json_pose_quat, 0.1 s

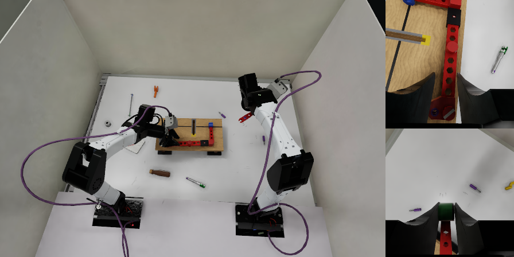R 407 -291 228, 50 -58 -65, -80 -59 -9, 23. L 292 66 112, 6 -90 -44, -98 -14 15, 35. Camera -108 -23 984, 47 2 -88, 5 -100 0
{"right": {"position": [0.407, -0.291, 0.228], "rotation": [0.154, 0.800, -0.427, 0.392], "gripper": 0.023}, "left": {"position": [0.292, 0.066, 0.112], "rotation": [0.393, 0.668, -0.523, 0.355], "gripper": 0.035}}

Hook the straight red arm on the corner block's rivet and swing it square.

{"right": {"position": [0.437, -0.243, 0.233], "rotation": [0.016, 0.778, -0.466, 0.421], "gripper": 0.011}, "left": {"position": [0.298, 0.057, 0.171], "rotation": [0.450, 0.700, -0.432, 0.348], "gripper": 0.036}}
